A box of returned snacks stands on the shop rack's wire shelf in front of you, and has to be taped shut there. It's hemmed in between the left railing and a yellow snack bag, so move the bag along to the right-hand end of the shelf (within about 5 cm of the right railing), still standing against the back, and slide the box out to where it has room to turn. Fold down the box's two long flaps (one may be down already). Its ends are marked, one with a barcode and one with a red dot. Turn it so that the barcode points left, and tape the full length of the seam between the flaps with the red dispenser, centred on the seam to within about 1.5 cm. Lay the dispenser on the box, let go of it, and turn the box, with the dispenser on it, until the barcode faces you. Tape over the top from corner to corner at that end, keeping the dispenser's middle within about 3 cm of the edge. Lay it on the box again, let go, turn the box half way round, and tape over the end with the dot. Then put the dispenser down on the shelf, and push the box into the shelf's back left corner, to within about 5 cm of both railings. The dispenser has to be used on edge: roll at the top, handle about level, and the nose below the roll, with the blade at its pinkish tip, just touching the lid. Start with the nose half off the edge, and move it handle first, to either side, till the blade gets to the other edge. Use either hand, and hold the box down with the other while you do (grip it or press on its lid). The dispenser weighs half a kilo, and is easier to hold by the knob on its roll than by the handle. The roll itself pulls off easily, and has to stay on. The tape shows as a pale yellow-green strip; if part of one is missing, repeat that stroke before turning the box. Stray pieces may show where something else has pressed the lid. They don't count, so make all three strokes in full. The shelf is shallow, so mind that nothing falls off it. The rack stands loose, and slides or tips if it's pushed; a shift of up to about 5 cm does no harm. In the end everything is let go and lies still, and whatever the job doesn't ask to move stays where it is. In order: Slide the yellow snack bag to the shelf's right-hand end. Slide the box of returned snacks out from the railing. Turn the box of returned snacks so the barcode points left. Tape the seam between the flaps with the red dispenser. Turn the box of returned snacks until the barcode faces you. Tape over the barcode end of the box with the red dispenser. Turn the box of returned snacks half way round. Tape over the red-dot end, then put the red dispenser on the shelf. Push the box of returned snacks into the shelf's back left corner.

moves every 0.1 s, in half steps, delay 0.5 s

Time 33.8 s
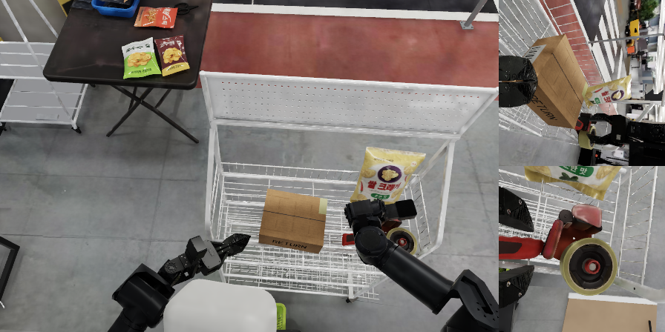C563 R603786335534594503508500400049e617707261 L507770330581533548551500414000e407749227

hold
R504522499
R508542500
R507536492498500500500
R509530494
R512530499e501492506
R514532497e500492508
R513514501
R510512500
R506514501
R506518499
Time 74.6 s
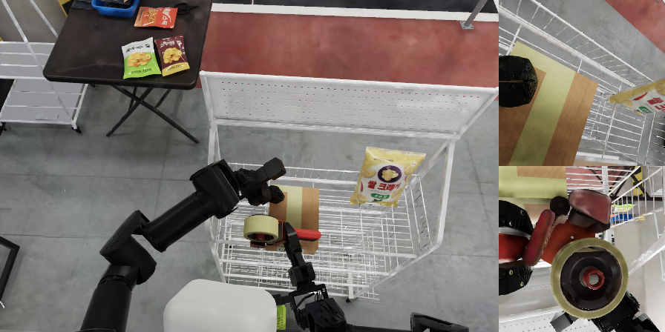C563 R534763338475495597508400497030e614722247 L535778366559579518528501404000e437721301

R556504496 L496514491
R558504496 L496514493
R558506494 L494512493
R558506494 L494512493
R560506495 L494512493
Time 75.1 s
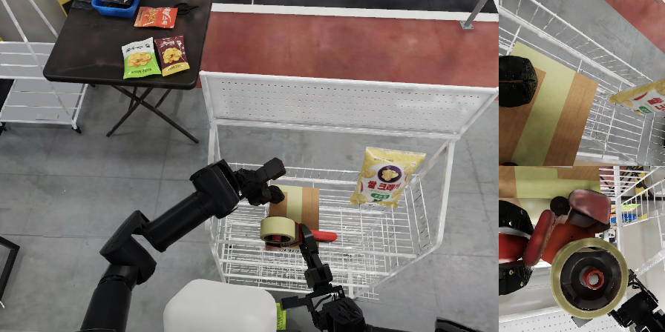C563 R547763337474495597508400497030e619713243 L535778366559579518528501404000e437721301

R560506495 L494512493
R560506495 L494512493
R560506495 L494512493
R562506495 L494512493
R562506495 L494512493
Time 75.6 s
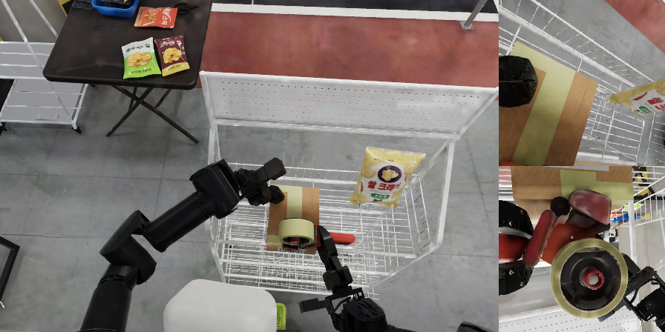C563 R560763335474495596508400497030e623703240 L535778366559579518528501404000e437721301

R564506495 L494512493
R556504496 L494512493
R549504498 L494512493
R540504498 L494512493
R526504499 L494512493
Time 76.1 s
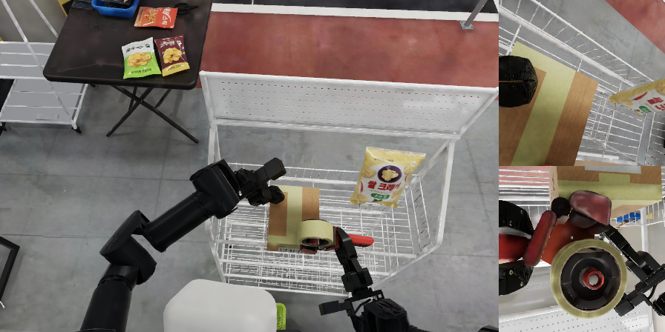C563 R574764333474495597508400497030e626696238 L535778366559579518528501404000e437721301

R522504497 L494512493
R522504497 L494512493
R526506499 L494512493
R524506497 L494512493
R522504497 L494512493
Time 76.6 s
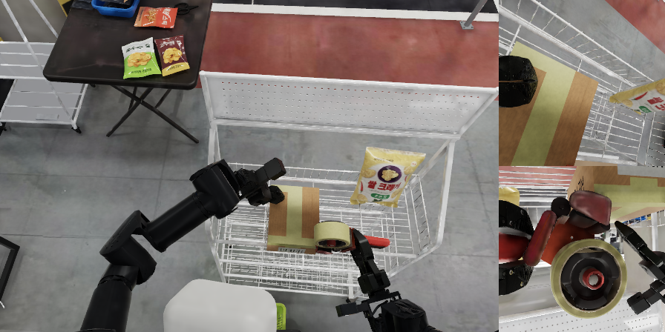C563 R584764333474495597507400497030e626691236 L535778366559579518528501404000e437721301

R522504497 L494512493
R522504497 L494512493
R516504499 L494512493
R510504500 L494512493
R508504500 L494512493
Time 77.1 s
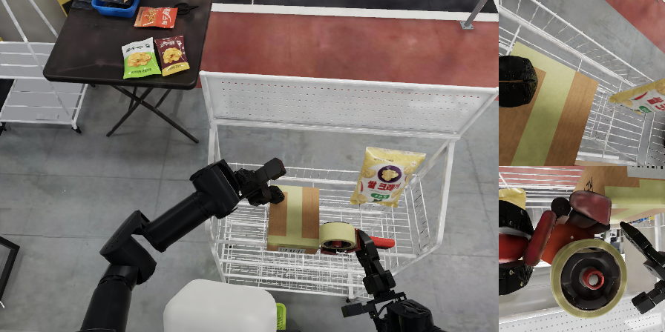C563 R587765332474495596508400497030e627691236 L535778366559579518528501404000e437721301

R506504499 L494512493
R500500500 L494512493
R500500500 L494512493
L494512493
L494512493
